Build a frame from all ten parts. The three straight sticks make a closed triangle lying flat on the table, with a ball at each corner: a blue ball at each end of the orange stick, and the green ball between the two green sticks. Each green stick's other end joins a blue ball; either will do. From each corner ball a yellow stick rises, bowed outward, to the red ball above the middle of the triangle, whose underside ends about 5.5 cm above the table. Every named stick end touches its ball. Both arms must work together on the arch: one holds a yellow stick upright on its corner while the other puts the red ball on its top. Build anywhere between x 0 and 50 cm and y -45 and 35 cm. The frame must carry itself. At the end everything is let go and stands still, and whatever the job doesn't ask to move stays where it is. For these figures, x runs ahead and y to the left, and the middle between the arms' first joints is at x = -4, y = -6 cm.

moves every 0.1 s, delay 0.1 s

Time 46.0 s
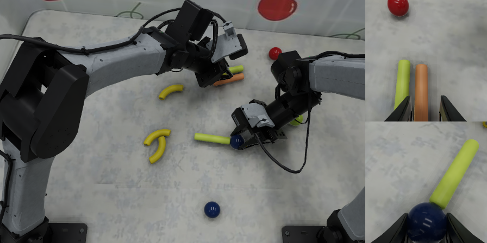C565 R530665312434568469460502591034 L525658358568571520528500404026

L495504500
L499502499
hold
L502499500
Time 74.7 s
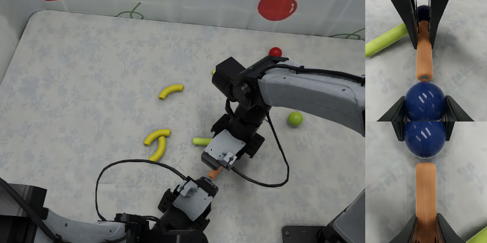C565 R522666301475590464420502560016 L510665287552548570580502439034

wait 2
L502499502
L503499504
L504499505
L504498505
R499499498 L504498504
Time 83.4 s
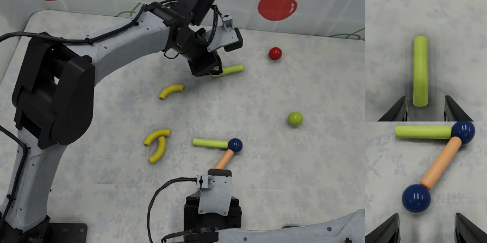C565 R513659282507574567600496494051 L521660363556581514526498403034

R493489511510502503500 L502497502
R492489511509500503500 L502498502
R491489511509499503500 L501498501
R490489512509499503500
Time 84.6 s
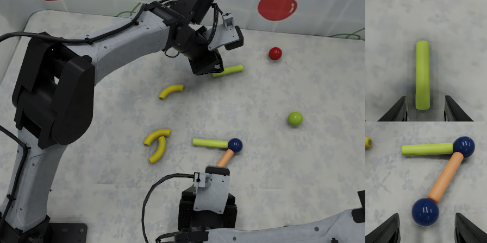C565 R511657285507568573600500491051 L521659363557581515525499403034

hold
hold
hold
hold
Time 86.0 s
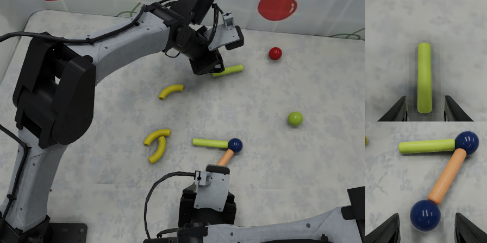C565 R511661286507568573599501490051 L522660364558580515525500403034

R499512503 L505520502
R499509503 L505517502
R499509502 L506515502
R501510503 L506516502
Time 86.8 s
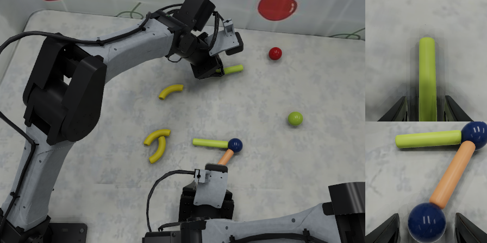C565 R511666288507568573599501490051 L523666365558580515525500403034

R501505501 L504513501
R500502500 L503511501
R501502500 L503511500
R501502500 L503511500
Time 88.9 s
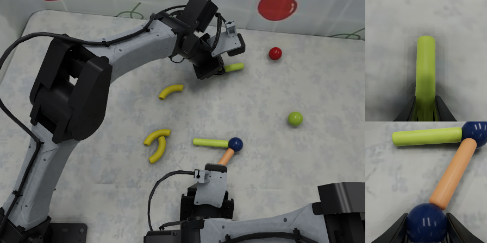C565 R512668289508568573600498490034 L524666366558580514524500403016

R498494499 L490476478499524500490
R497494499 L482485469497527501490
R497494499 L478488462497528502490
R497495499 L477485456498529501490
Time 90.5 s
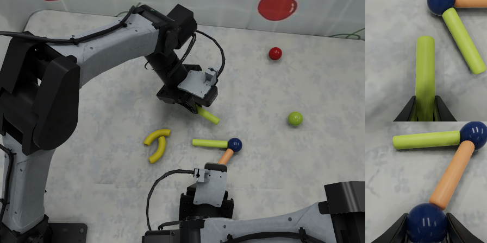C565 R511666289508568573599499490034 L507661330547582467442500419016

L485489459497519497490
L485491459496520498490
L485492462497520498490
L486492464496518498490
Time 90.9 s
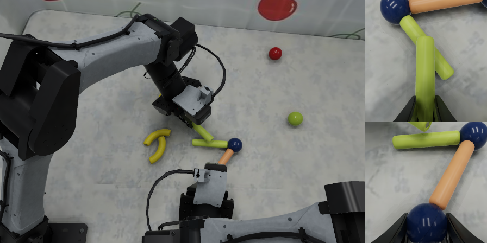C565 R511666289508568573599499490034 L504662322540582459428501431016

L486494465496518499490
L487494469497518500490
L487495472497517500490
L487496475496513501490
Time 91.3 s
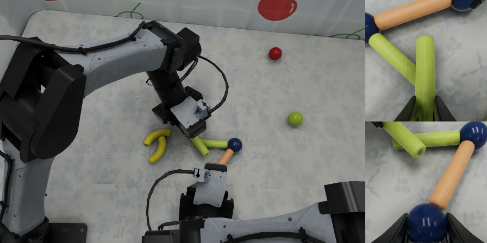C565 R511666289508568573599499490034 L504663316535582454417504444016

L487498478495510502490
L488500479495508503490
L489502478494508504490
L489504477494507504490
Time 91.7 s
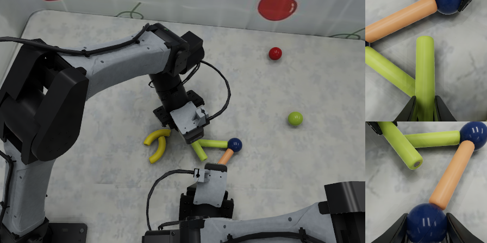C565 R511666289508568573599499490034 L504663314533582453414506450016

L489505478493507505490
L488506480493506505490
L488505482493504505490
L488502484493503505490
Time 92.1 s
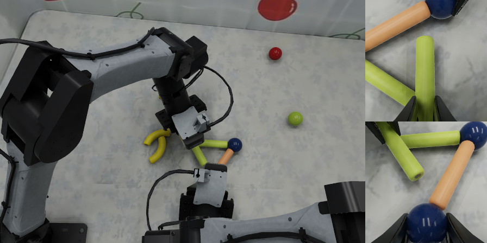C565 R511666289508568573599499490034 L504665312530582451411506455016

L488501485493502505490
L488501485493502505490
L488500485493502505490
L489500486494501505490
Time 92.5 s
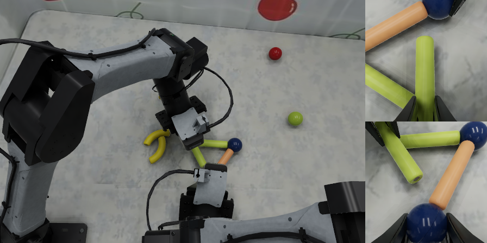C565 R511666289508568573599499490034 L504665311530582450411505455016

L491500489495501504490
L494500492496500502490
L497499496
hold
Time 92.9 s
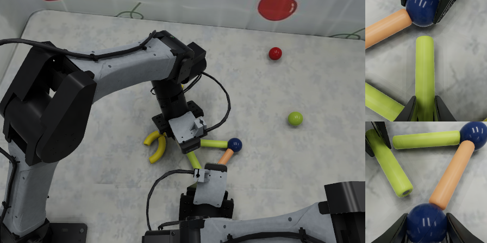C565 R511666289508568573599499490034 L501665308525580446410499456016

hold
L502498501
L502498501
L502498501
L502499501
L502499501
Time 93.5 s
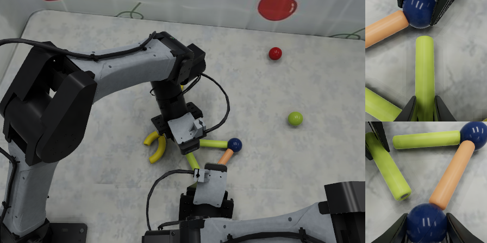C565 R511666289508568573599499490034 L501665308526580446410499456016

L502499501
hold
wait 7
L502500500
L503501499
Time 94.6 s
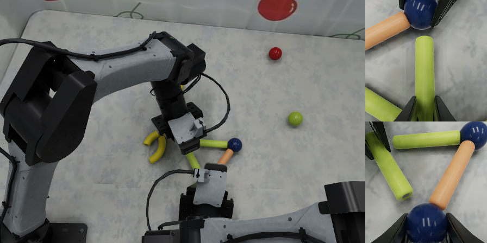C565 R511666289508568573599499490034 L501665308526580446410499456016

L504501497
L504500495
L503500494
L502500495
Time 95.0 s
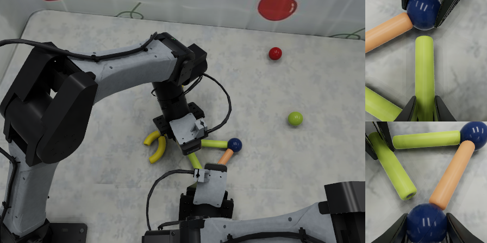C565 R511666289508568573599499490034 L502665307526580446410501457016

L500499496
L500499497
L499499497
L499499497
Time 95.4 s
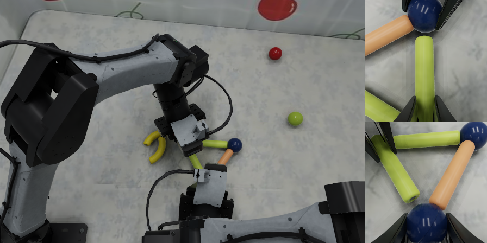C565 R511666289508568573599499490034 L503666307526580446410500456016

L500498498
L500497499
L501497500
L501497500
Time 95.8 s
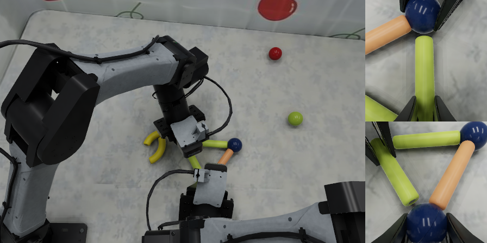C565 R511666289508568573599499490034 L502666306526580446410499456016

L501497500
L500497500
L500497500
L500498500
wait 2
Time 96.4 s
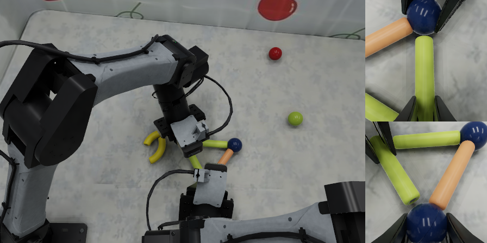C565 R511666289508568573599499490034 L503665306527580446410500456016

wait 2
L500500500
L501500498
L502500496
L502500494
L503500493
L503499494
L503499495
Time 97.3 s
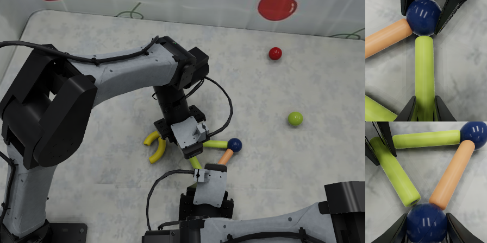C565 R511666288508569572599499490034 L503666306527580446410500455016

L502499495
L502499496
L502499496
L502499496
L501499497
L501499498
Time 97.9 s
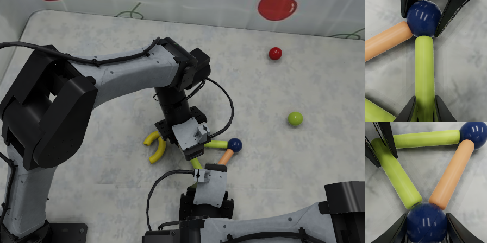C565 R511666288508569572599499490034 L504666305526580446410500456016

hold
hold
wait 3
R499500501501500501516 L499499500500500500516
R499500501501500501516 L499499500500500500516
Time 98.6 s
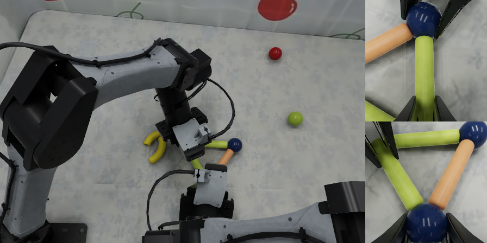C565 R511666288508569572599499490036 L504666305526580446410500456017

R499500501501500500512 L499499501500500500513
R502501499 L497501503
R502495495 L496493507
R502488492 L495485509
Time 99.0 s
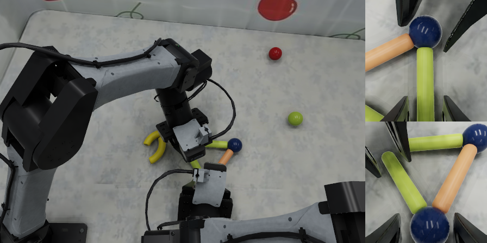C565 R510665289507567574599501490049 L504665303527579445410500456031

R502480488498499498500 L498476511501496500500
R503474485498497498500 L502471515501491498500
R504478486497492497500 L512472519500484497500
R506484489495487495500 L524475521498479496500
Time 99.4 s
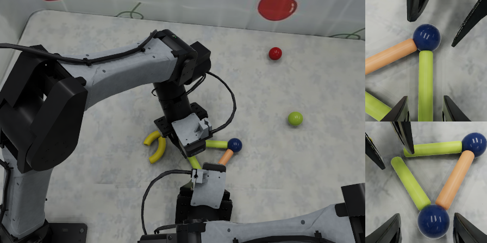C565 R509660287505567574600503491049 L504658305529579446412500452031

R507491493495484493500 L536483523497478496514
R507497494494483492500 L545489525498478495514
R504501494494484493500 L544493524499481495508
R501502493493484493500 L546501525498482496507
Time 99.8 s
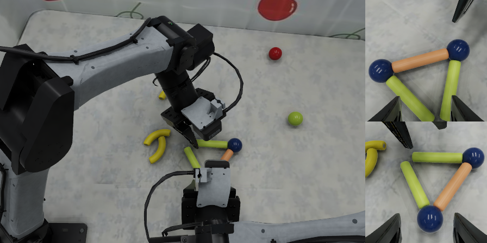C565 R510654286496568573600501504049 L512651310543576451424501436045

R500503493493484494500 L549507524497483496507
R500502493493484494500 L550512525497484497500
R500502494493484495500 L551515526497484497500
R499502494493484495500 L552514527498484497500
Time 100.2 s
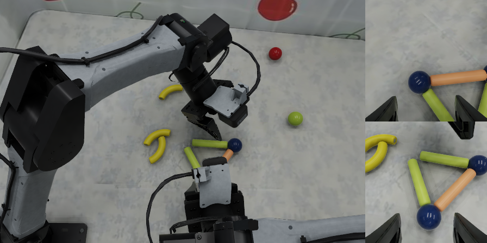C565 R510651286488570570598497520049 L525650315552573456436500423051

R499502494493484495500 L552514527499485496500
R499503494493484495500 L552514527499485496500
R499503494492484495500 L553515527499484496500
R498503493492484496500 L552516527499484496500
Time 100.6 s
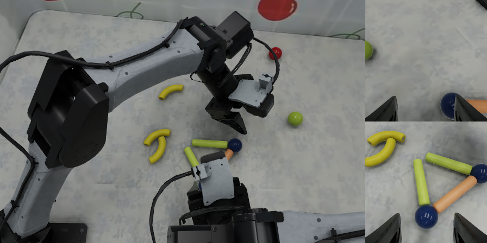C565 R511649286482573566595495532049 L539651320560571462447499415051

R497504493493485496500 L551517528500484496500
R497505492494486497500 L548517529501484496500
R497506492494488497500 L544517529502485497500
R497506492494490498500 L537517527502487497500
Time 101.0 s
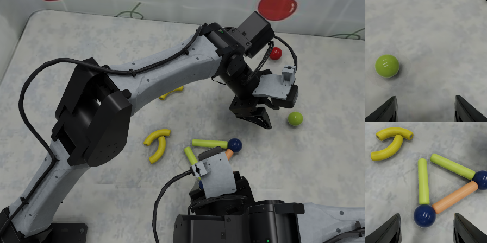C565 R511648286477575562591493541049 L550652323565568466456497410051

R496506492494492499500 L532516525503488497500
R496506492494493499500 L527517523503489498500
R497507492495494499500 L524516522504491498500
R497506493495494500500 L523516521505492498500
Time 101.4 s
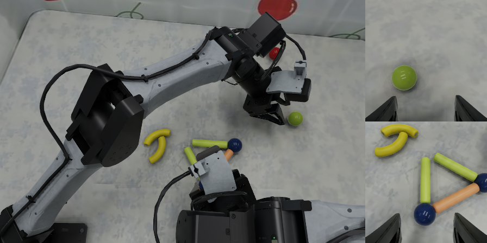C565 R511648286475576560588492547049 L558653327569566471465495406051

R497506493495495500500 L520516519505493498500
R497505493495495501500 L519516519505493498500
R497505494496496500500 L519516518505493498500
R498503496497496500500 L520516519505493497500
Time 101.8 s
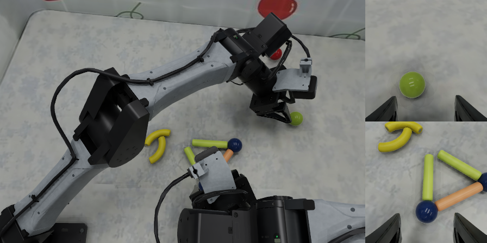C565 R510648285474578557586493550049 L560654328570566473468494405051

R498502497498497500500 L517515518505494497500
R499501498 L515515517506495497500
R499501498 L512514516506496498500
L512513516506497498500
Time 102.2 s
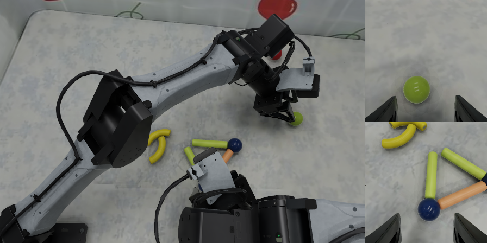C565 R510649284472579555585493552049 L562654329571566475471494404051

L511513515506497498500
L509515514506497498500
L506515511504498499500
L505511508503499499500
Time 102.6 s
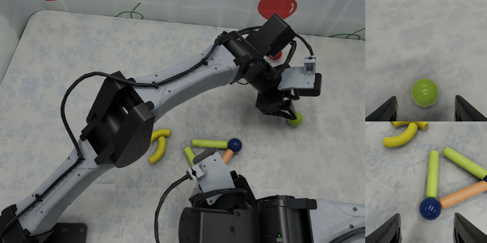C565 R510649284472579554585494553049 L564656331572566478473498404051

L504507505
L503499504
L503491503502500498500
L502489502502500497500
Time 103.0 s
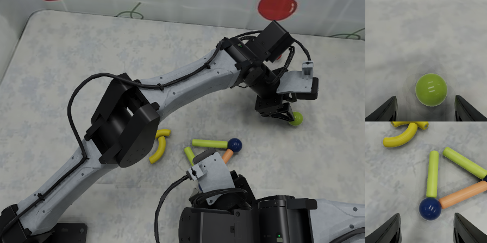C565 R510649284472579554585494553049 L564660332572567479474498404051

L501493500
L499496499
L498496498
L498495499
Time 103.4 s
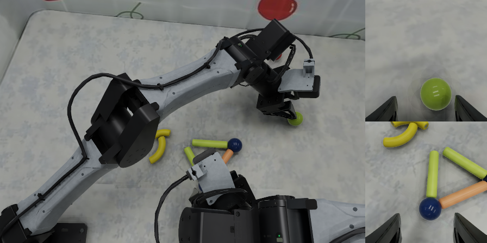C565 R510649284472579554585494553049 L565659333573566480474500404051

L499493499
L499492499
L499492499
L500492500
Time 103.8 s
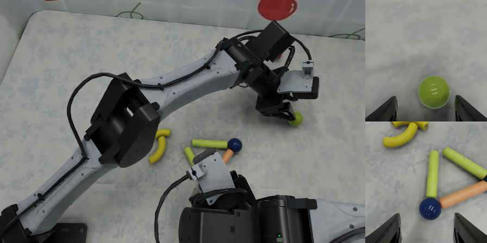C565 R510649284472579554585494553049 L565660332572566479474499404051

L501492501
L501495500
L501497500
L500497500
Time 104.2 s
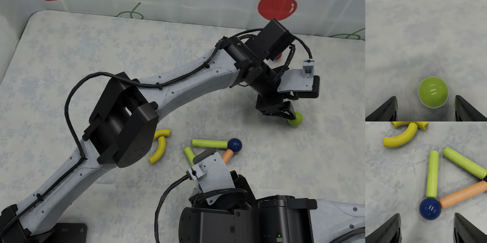C565 R510649284472579554585494553049 L565659332573566480474499404051

L500498500
hold
hold
hold
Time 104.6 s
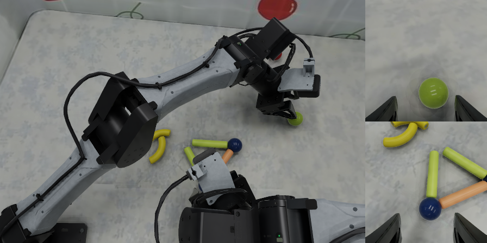C565 R510649284472579554585494553049 L565658332573565480474500404051

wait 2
L502507497
L504512494
L505516492
L506515491
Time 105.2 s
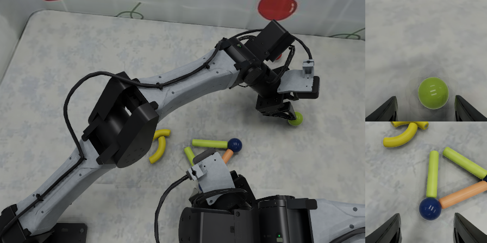C565 R510649284472579554585494553049 L565660332573565480474499404051

L506511493
L506509497
L505508500
L505510501
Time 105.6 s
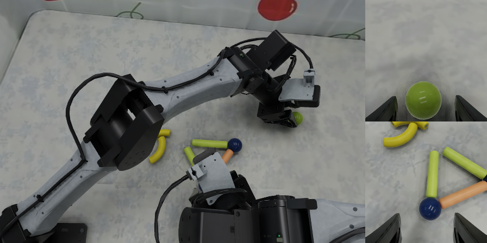C565 R510649284472579554585494553049 L566663329573565479473499404051

L504512500
L504515500
L504518499
L503518500
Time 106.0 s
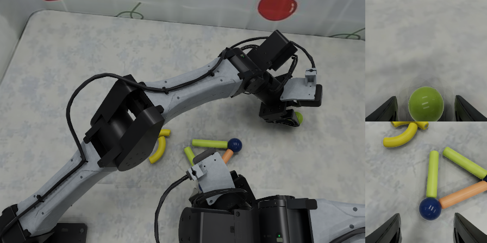C565 R510649284472579554585494553049 L568662329574564479473500404051

L502518500
L501519501499499503500
L501519501499499503500
L501519501499499503500
L501519501499499503500
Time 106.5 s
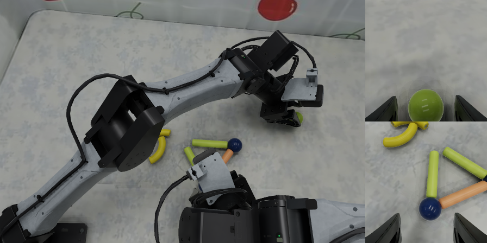C565 R510649284472579554585494553049 L568661329574564480473501404051

L500521500499499503500
L499521499499500504500
L498515498499500503500
L499506499
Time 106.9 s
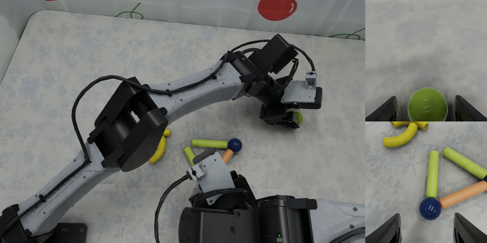C565 R510649284472579554585494553049 L568666329573565480474500403051

L499498500
L499497500
L499497500
L499497500
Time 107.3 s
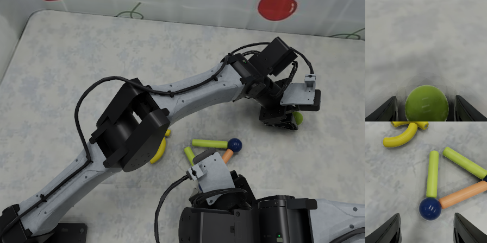C565 R510649284472579554585494553049 L568667329573566480474499403051

L500496500
L500496500
L500496500
L500496500
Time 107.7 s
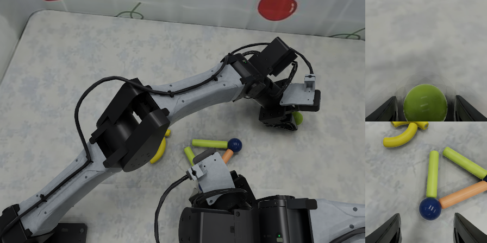C565 R510649284472579554585494553049 L568667329572566480474499403051

L500496500
L500496500
L500496500
L500496500
L500496500
L500497500
L500496500
L500496500500500499471
L501497500500500499471
L501496500501500499485
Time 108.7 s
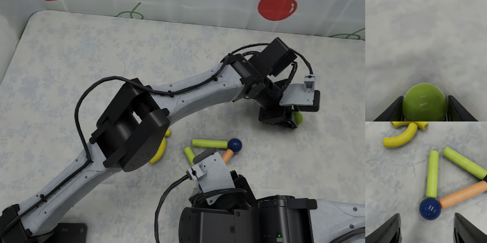C565 R510649284472579555585494553049 L568668329572566479474498403034

L501495501501500499489
L501495501501500499489
L501496501501500499489
L501487501
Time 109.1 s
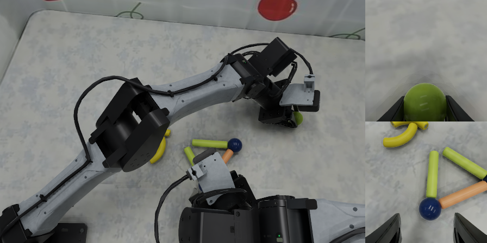C565 R510649284472579555585494553049 L568667329572566480474499403034

L501479501
L488472500
L476467499
L477474497
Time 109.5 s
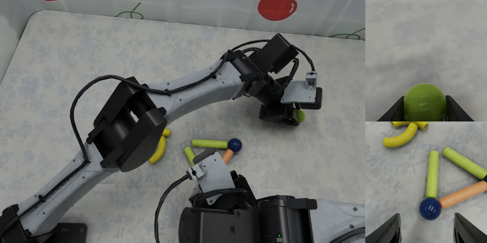C565 R510649284472579555585494553049 L565662327572567479473499404034

L473481500
L467493503
L458503500
R500501502499499500500 L458499501
